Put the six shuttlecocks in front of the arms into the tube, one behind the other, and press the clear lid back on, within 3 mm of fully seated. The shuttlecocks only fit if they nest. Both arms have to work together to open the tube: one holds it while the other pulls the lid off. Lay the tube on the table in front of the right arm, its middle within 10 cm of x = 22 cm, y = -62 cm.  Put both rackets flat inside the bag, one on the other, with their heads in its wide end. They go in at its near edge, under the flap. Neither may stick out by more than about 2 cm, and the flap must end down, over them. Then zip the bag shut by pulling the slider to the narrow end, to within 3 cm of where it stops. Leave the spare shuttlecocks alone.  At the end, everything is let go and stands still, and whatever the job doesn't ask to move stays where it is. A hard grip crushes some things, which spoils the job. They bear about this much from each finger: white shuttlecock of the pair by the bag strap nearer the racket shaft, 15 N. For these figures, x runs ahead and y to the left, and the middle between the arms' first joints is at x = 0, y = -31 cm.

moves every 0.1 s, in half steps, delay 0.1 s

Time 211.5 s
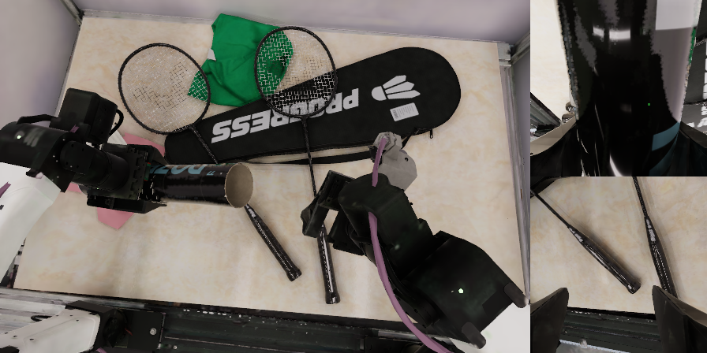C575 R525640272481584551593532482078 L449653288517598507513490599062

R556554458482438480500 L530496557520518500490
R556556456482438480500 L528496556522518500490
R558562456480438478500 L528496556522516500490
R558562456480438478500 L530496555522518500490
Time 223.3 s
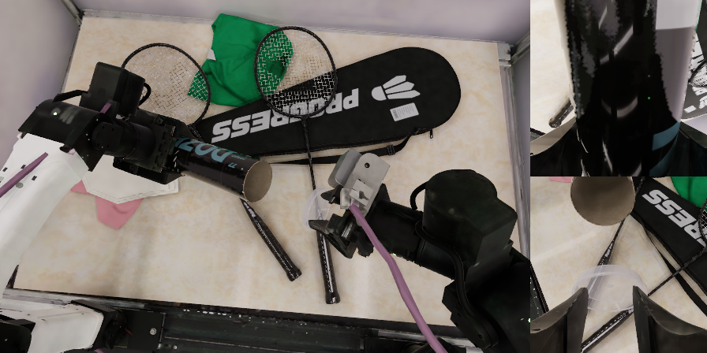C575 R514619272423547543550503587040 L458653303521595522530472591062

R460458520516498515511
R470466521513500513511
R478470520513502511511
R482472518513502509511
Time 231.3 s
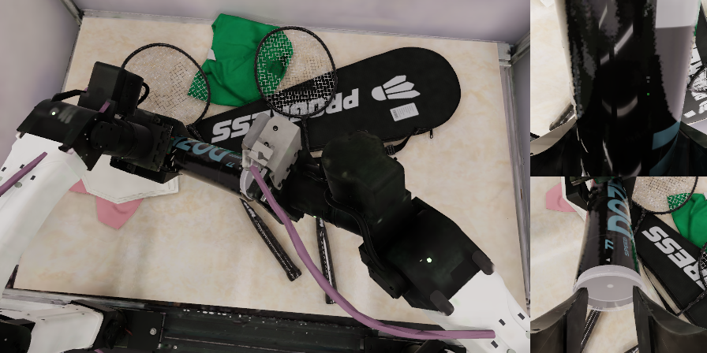C575 R493618284423547543548498588041 L457653304518596523530472591062

R526498481501498510511 L504498500
R532492477501498512511
R536488476501498512511 L492502505
R536478480503498514511 L485504508503498506490
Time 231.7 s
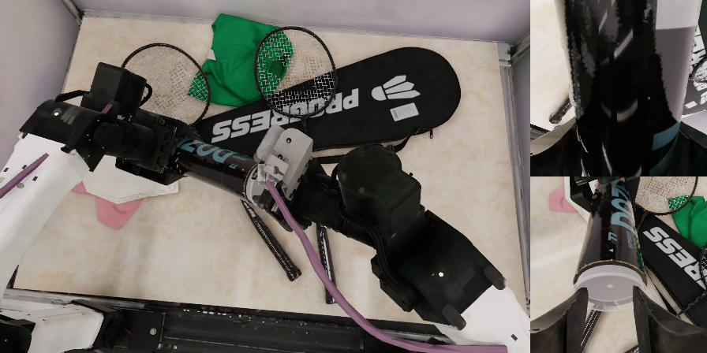C575 R495618281421543543547498588041 L460652302524595521530472591062

R538478482501500512511 L479506510503496508490
R537482484501500510511 L475506513503494510490
R528478483501500510511 L477508510503496512490
R524474481501498510511 L477508510503496512490
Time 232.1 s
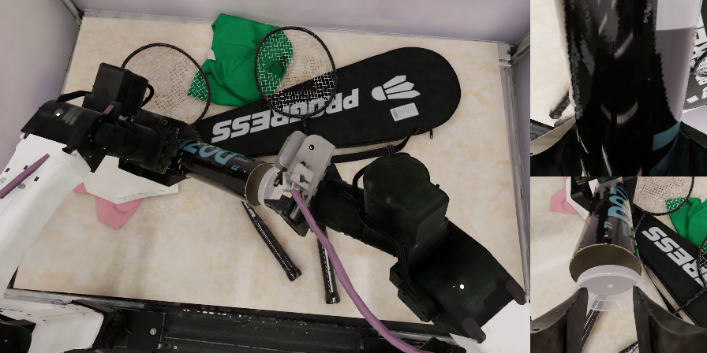C575 R499617280420540544548498588041 L461652302526594520531472591062

R524474481503498510511 L479506510503496510490
R526476483503498510511 L483506508503498508490
R524482483501498508511 L488504505503498506490
R519482486501498508511 L496504500
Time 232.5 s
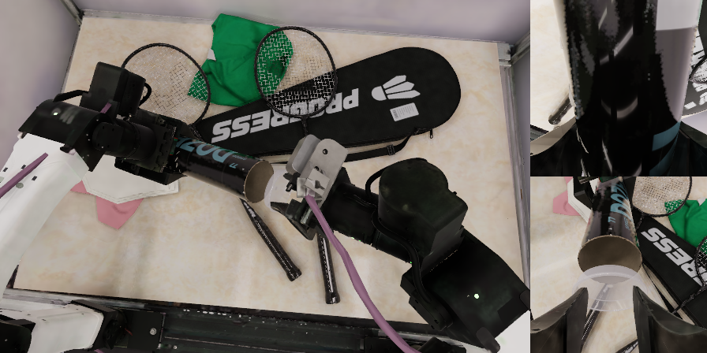C575 R501615279419538545548498588041 L459653303522595522530472591062

R513484489501498508511
R511488489501498506511
R511488489501500506511 L504500498
R511486491501500506511 L504500498
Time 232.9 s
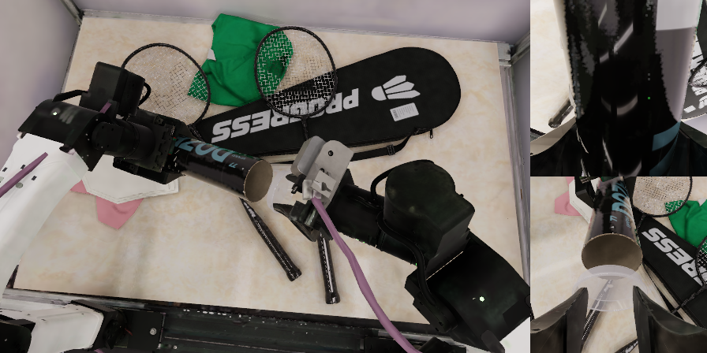C575 R502615278419538544547499588041 L458653303521595522530472591062

R509486493501500506511 L504500498
R506488495500500504511
R502498498498500502511
R498504498498500500511
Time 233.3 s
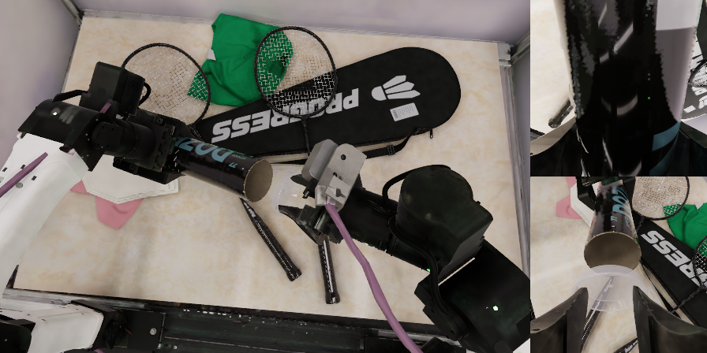C575 R503613277418535545547498588041 L458653303521595522530472591062

R498504500498500500511
R498502502498500500511
R498500502498500500511
R498500502500500500511
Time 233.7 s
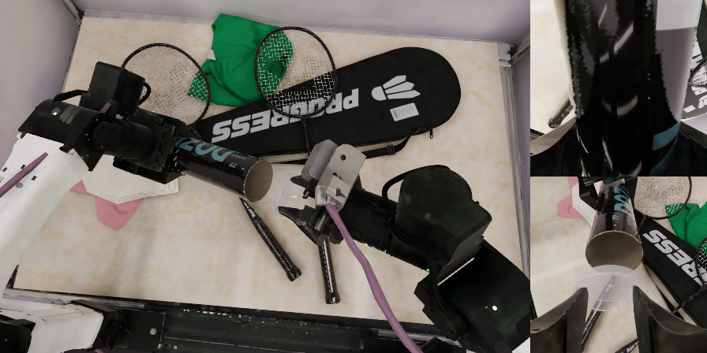C575 R503613277417535544547499588041 L458653303521595523530472591062

R500500502500500500511
R500500502500500500511
R487506511502500504511
R474512519503500506511
R460518526505500508511
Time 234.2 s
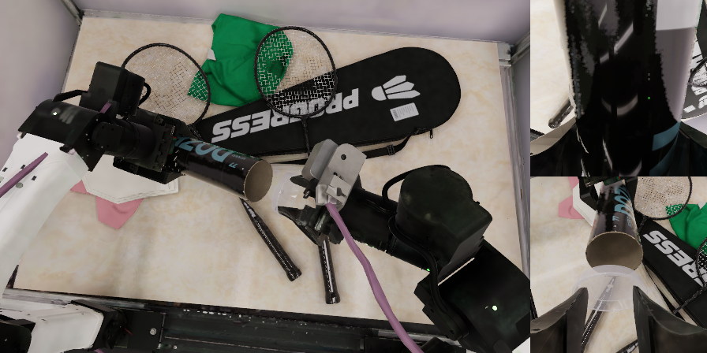C575 R503613277417534544547500588041 L458653303521595522530472591062

R453526529505500508511
R456522525505500508511
R464512518505502506511
R473504515504502504511
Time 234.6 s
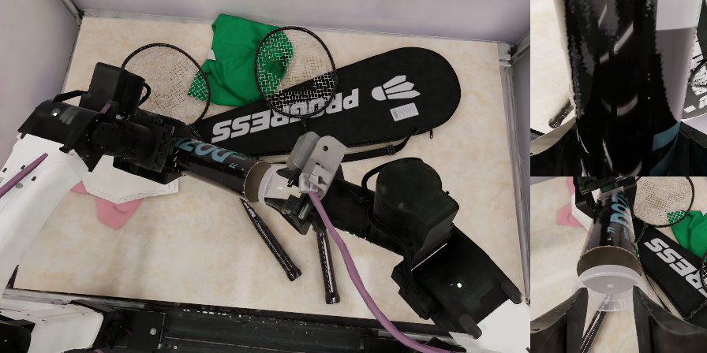C575 R498617281416532544546501589041 L458653303521595522530472591062

R479502512504502502511
R483506510502502500511
R484506506502502500511
R490508503502502500511
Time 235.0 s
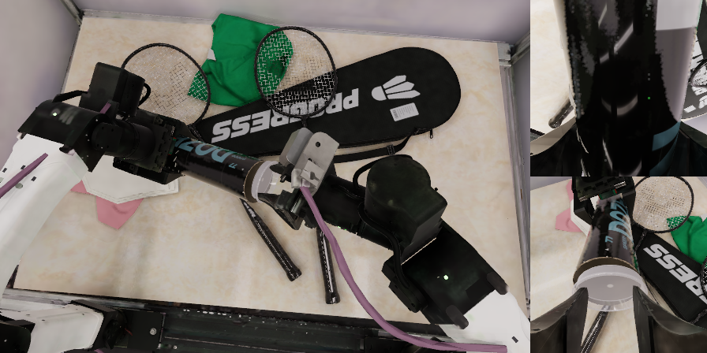C575 R496618282416530544547501588041 L458653303521595522530472591062

R492508501502502500511
R496514498502502500511
R500520496500502498511
R500518496502502498511
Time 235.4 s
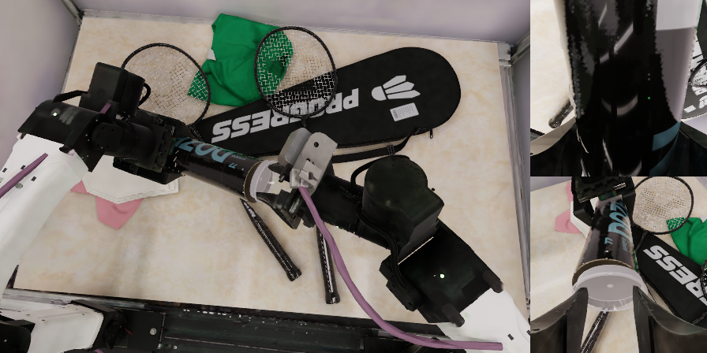C575 R496618283415530544547500588041 L458653303521595522530472591062

R498512498502502500511
R496508500502502496511
R492510501499502492511
R490510503495502486511
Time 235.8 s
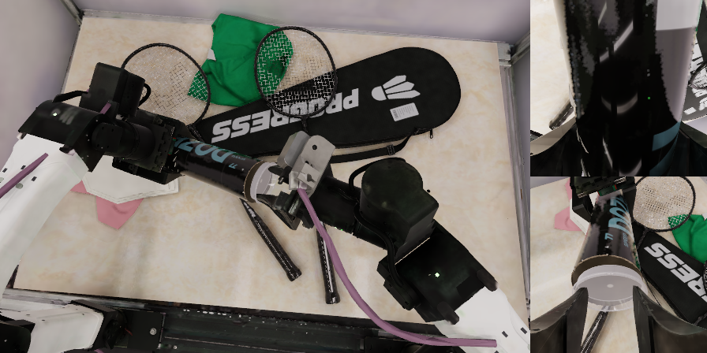C575 R496620283415530544547501588041 L458653303520595523530472591062

R486512503492502481511
R484514506489502475511
R488518503489502471511
R490522503489500471511 L504498500
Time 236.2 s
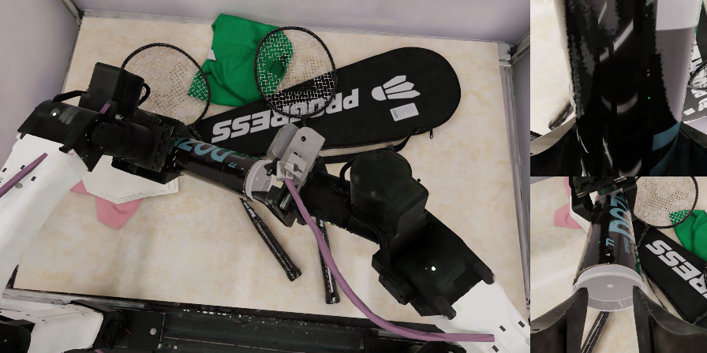C575 R494619284417535544547502588041 L457653304519595523529472591062

R490524501489500471511 L506498497
R490526501491498473511 L508500497
R488528501493498475510 L508498497
R488528499496498478510 L510498495
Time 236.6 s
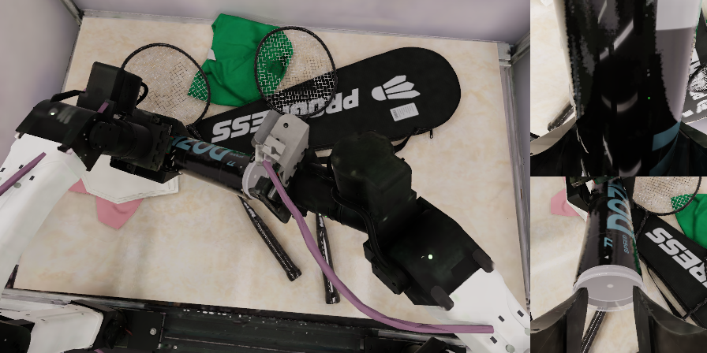C575 R493620284421545542548503587041 L457653304519595523529472592062

R488528499498498484510 L510498495
R488528499501498486510 L510498495
R488528501501498488510 L510498495
R488528501501498488510 L510498497
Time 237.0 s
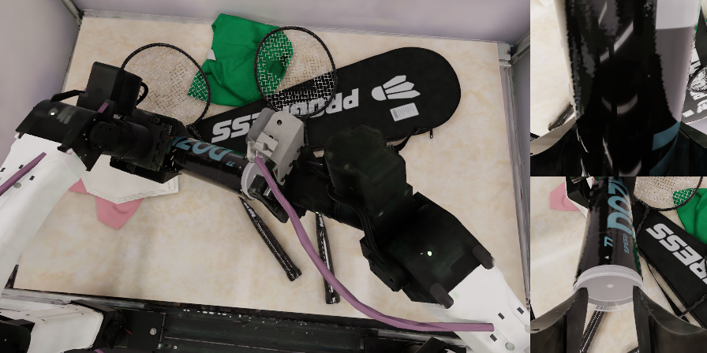C575 R493619284423548541548503587041 L457653304519595523529472592062

R488528501501496488510 L510498497
R490528501501498490510 L510498497
R490528501501498490510 L510498497
R490528501499498490510 L510498497
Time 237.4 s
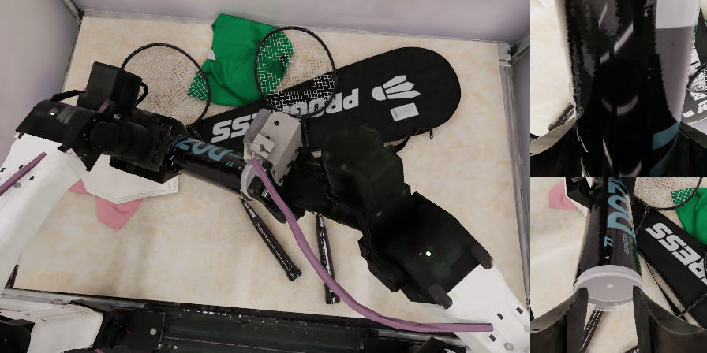C575 R493619284423549541548502588041 L456653304518595524529472591062

R490528501499498490510 L510498495
R490528501499498492510 L512498495
R490528501499498492510 L512498495
R490528501499498492510 L512498495
R490528501499498492510 L512498497
R490528501499498492510 L510498497
R496522498502498496510 L510498497
R499514494504498498510 L510498497
R503508492506498503510 L510498497
R509502489509498509510 L510498497
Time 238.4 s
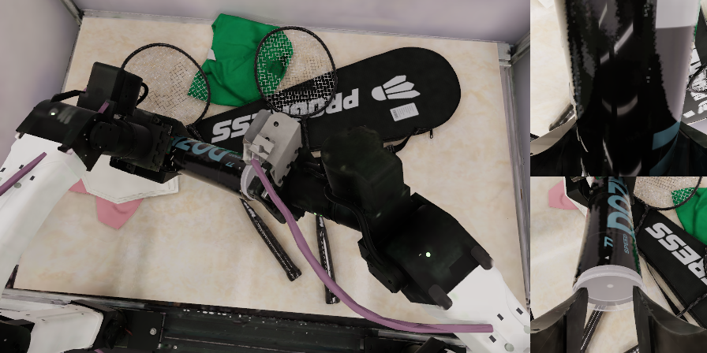C575 R493619284423549542548501588041 L457653304518596523530472591062

R509498489512498515510 L506498497
R509494491512498519510
R505494491512496521510
R503496494510496521510 L492500505
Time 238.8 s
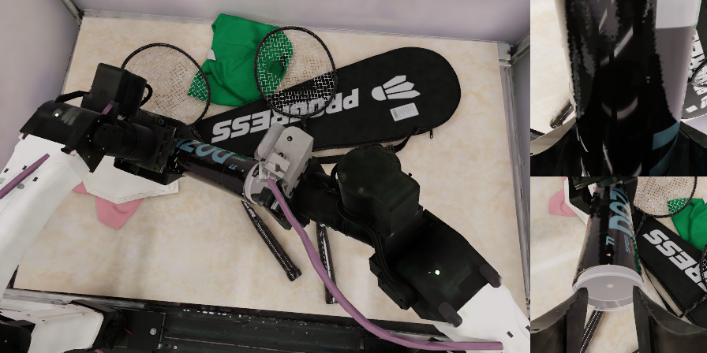C575 R494619282420541544548499588041 L459653303522595522531472591062

R502494500510498521510 L485502508501496506490
R502494500508500519510 L483504508501496506490
R502496502503500514510 L483504508501496506490
R502496502501500508510 L485502508501496506490
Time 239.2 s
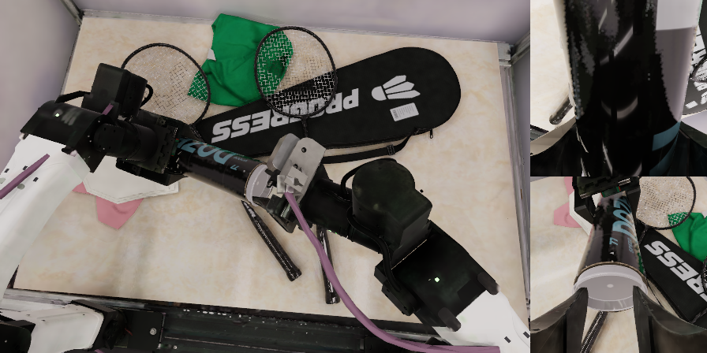C575 R494619282417532545547498588041 L460653303523595522530472591062

R502498500499500506510 L487502507501498506490
R504498498500500504510 L488502505501498506490
R504498498500500504510 L488502505
R504498498500500502510 L492502505
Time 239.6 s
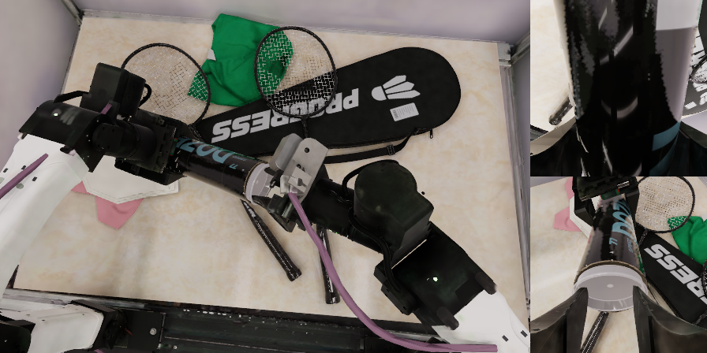C575 R494619282416530545547499588041 L459653303523595522530472591062

R504496498498500502510 L492502505
R504496498500502500510 L494502505
R504498496498500500510 L494504503
R504500496500500500510 L494506503
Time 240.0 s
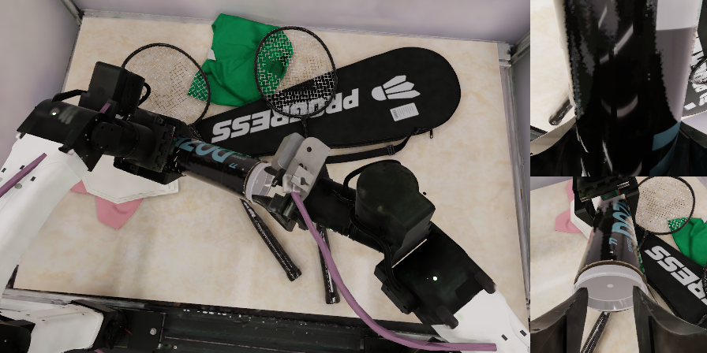C575 R494619282416529545547499588041 L459652303522595522530472591062

R504500498500500500510 L496506502
R504500498500500498510 L496506502
R502500500500500498510 L496506502
R500498500500500500510 L496504500
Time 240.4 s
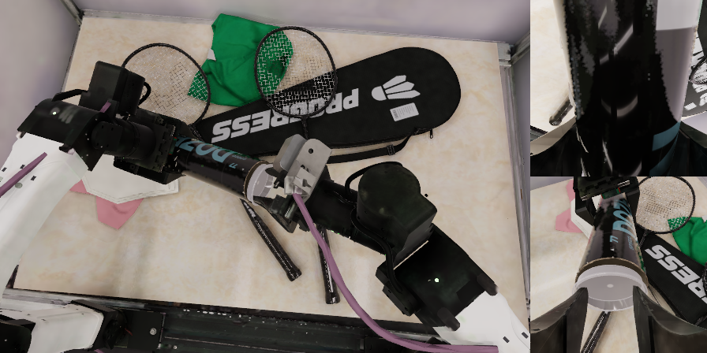C575 R494619282416530545547500588041 L459652303522595522530472591062

R500498500500500500510 L498504500
R500496500500500500510
R500496500500500500510
R500496500500500500510
R500496502502500500510
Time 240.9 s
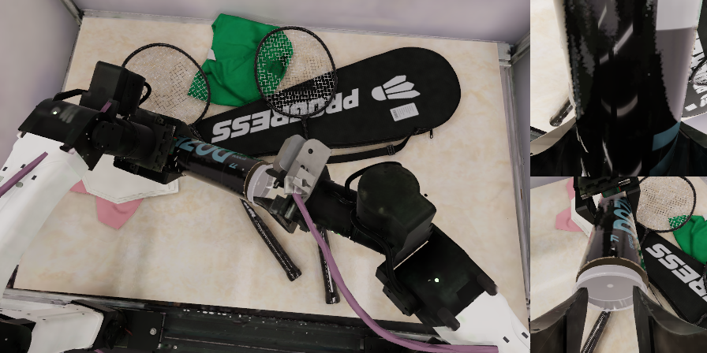C575 R495619281416530545547500588041 L459652303521595522531472591062

R498494502502500500510
R498494502502500500510
R502498502502500500510
R504500504502500500510
R504504504502500500510
R506506503502500500510
R504510500502500500510
R504512500502500500510
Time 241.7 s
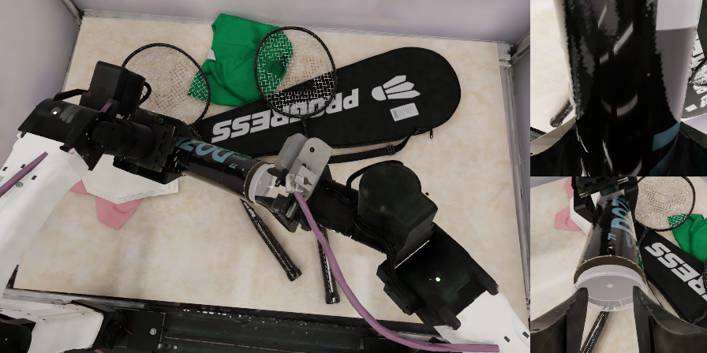C575 R495619282416530545547500588041 L459653303521595522531472591062

R504512500502500500510
R504512500502500500510
R502512500502500500510
R502510500502500500510
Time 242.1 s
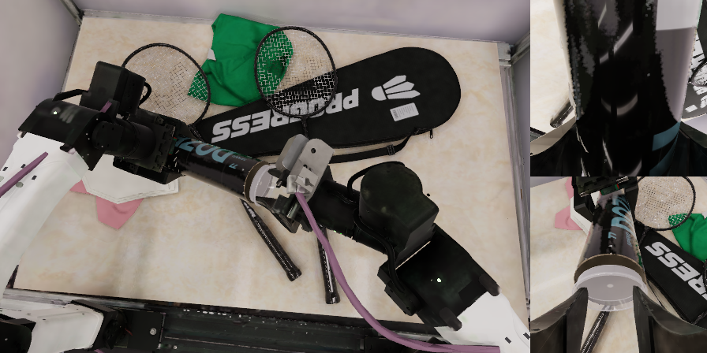C575 R495620281416530545547500588041 L458653303521595522531472591062

R502510502502500500510
R502508502502500500510
R500508502502500500510
R500506502500500500510
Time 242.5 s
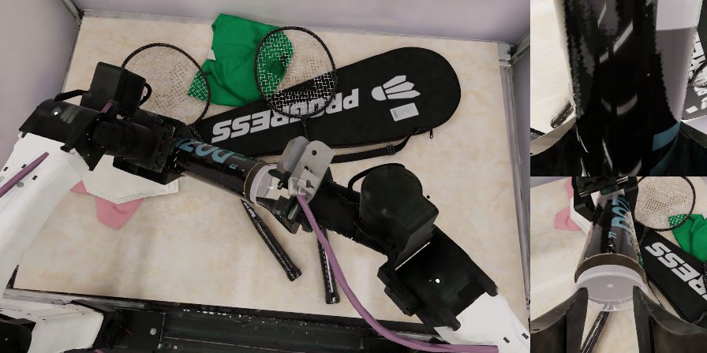C575 R496620281416530545547500588041 L458653303520595522531473591062

R502504500500500500510
R502504500500500498510
R500504500500500498510
R500504500500500498510
